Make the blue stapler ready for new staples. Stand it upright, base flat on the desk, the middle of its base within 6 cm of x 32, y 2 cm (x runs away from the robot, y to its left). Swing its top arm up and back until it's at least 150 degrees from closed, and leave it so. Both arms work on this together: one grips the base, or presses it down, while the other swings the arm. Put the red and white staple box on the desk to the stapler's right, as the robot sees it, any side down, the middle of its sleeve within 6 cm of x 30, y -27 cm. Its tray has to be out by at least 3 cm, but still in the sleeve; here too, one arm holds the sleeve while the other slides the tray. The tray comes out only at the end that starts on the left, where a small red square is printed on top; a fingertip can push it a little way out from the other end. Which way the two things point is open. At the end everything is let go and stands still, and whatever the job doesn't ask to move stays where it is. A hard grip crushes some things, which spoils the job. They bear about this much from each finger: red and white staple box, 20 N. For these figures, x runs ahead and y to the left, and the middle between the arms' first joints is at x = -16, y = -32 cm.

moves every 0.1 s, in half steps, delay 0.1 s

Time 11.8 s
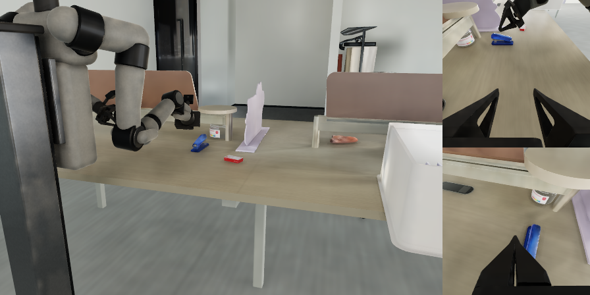C515 R469571602503558582600499497000e437550484 L394566604583551475471500404065e314499547

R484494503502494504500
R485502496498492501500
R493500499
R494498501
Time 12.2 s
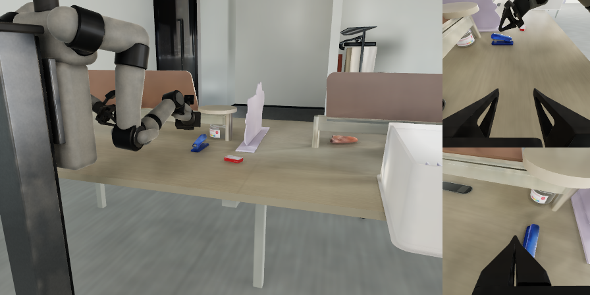C515 R468570602502558582600499498000e437550484 L394566604582551475471500404065e314499547

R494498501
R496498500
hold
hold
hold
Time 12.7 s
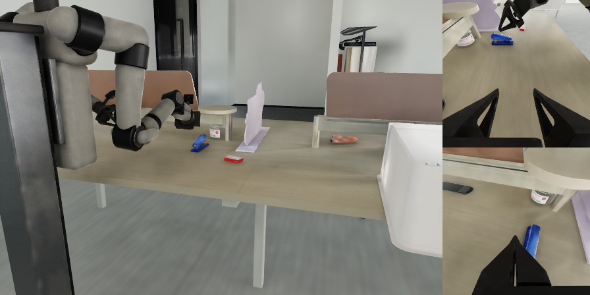C515 R467570602501558582600500499000e436550484 L394566604583551475471500404065e314499547

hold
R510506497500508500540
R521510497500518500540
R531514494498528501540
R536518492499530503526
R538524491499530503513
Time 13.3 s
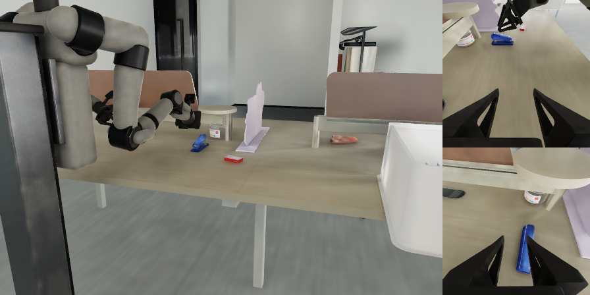C515 R472570602513557581599500485049e432550486 L394566604583551475471500404065e314499547

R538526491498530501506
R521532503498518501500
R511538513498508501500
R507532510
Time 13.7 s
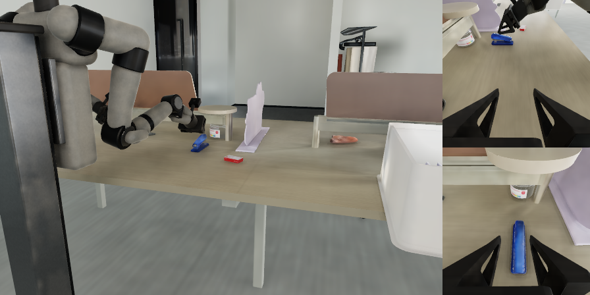C515 R476577602523559578596500472053e427549489 L394566604583551475471500404065e314499547

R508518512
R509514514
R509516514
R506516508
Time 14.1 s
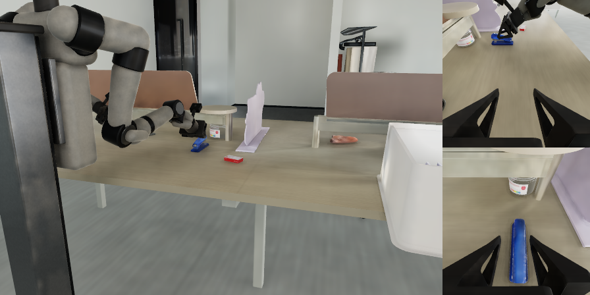C515 R477581604523559578596500472053e427548491 L394566604583551475471500404065e314499547

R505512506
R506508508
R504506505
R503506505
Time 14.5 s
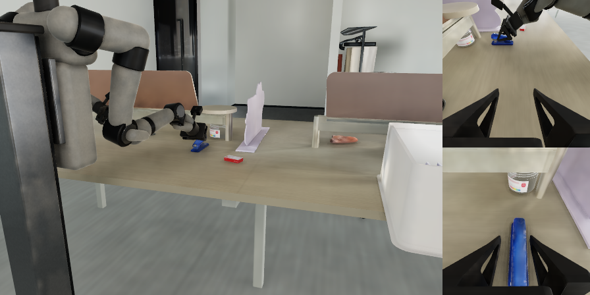C515 R478583605523559577596499472053e428548492 L394566604583551475471500404065e314499547

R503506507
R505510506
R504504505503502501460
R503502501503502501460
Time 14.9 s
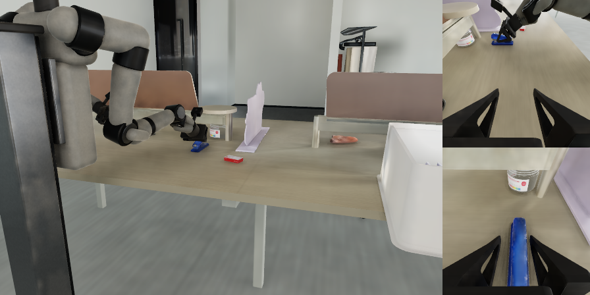C515 R478584605524559578596499472041e428548493 L394566604583551475471500404065e314499547

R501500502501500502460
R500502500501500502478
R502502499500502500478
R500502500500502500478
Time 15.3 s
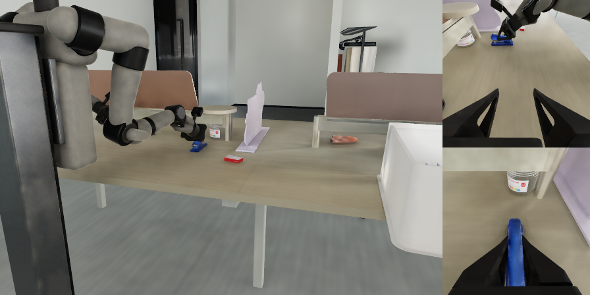C515 R478584606524558578596499471023e428547493 L394566604583551475471500404065e314499547

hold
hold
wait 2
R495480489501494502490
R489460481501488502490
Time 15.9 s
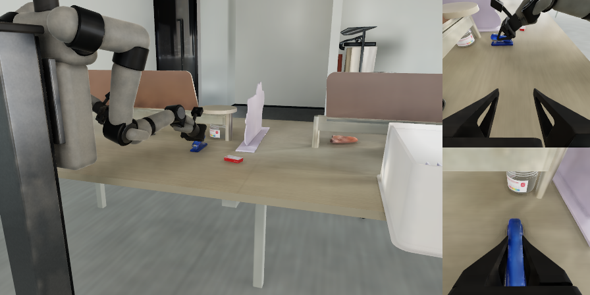C515 R478584605523559578596500472023e429548491 L394566604583551475471500404065e314499547

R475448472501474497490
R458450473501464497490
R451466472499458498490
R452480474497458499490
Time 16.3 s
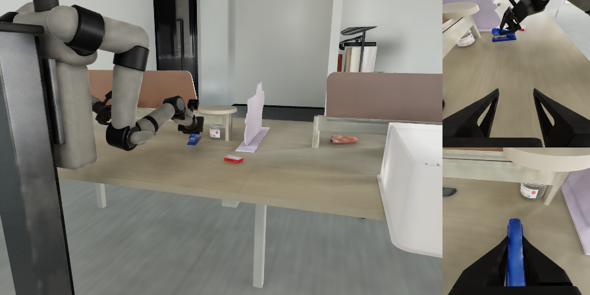C515 R471574601505557582600501493023e434550484 L394566604583551475471500404065e314499547

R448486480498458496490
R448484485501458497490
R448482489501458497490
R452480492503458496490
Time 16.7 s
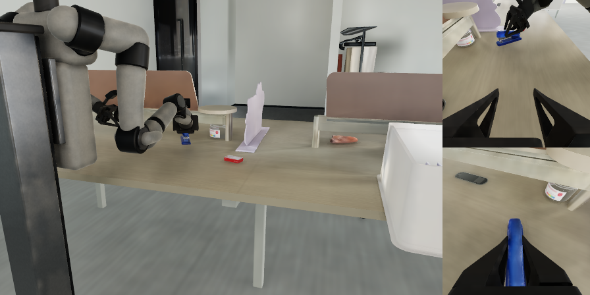C515 R460573597482559579598502521023e443550477 L394566604583551475471500404065e314499547

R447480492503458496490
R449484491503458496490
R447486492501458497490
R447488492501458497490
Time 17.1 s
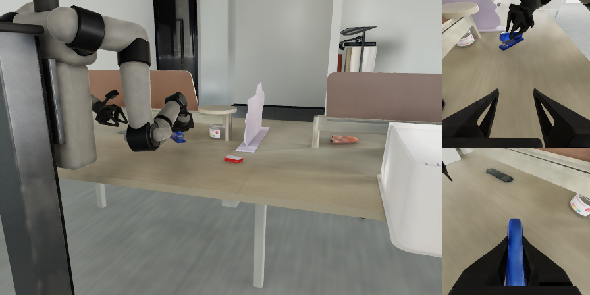C515 R449571596460558571588501548023e451547475 L394566604583551475471500404065e314499547

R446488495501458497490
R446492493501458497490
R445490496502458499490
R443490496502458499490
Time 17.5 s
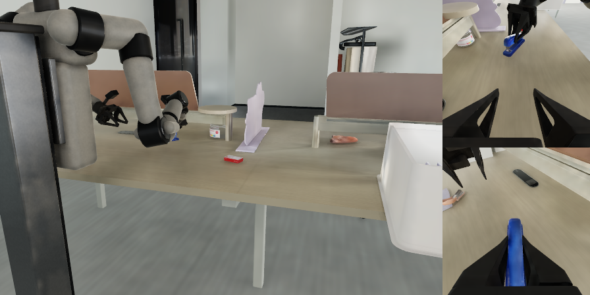C515 R438570594441557557570501571023e457544478 L394566604583551475471500404065e314499547

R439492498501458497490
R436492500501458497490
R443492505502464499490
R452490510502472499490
